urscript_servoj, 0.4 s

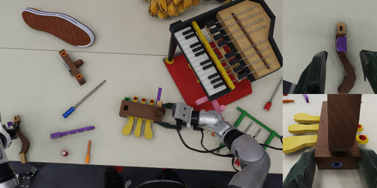R joints -65 -47 98 30 73 -33 39, 309 -24 27, 19 92 -33, 98 -20 1, 50. L joints -26 83 -4 35 -55 62 -26, 262 444 72, 49 14 -86, 26 -96 -1, 41. Camera 87 38 933, 31 0 -95, -2 -100 0
servoj([-1.1364, -0.8146, 1.7107, 0.5172, 1.2774, -0.5728, 0.6848]) # right
rq_move(99) # right
servoj([-0.4484, 1.4531, -0.0678, 0.6146, -0.9564, 1.0841, -0.4521]) # left
rq_move(128) # left

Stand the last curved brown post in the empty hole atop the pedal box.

rq_move(235) # right
servoj([-0.5701, 1.3596, -0.1747, 0.7520, -0.8557, 1.0078, -0.4928]) # left
rq_move(127) # left
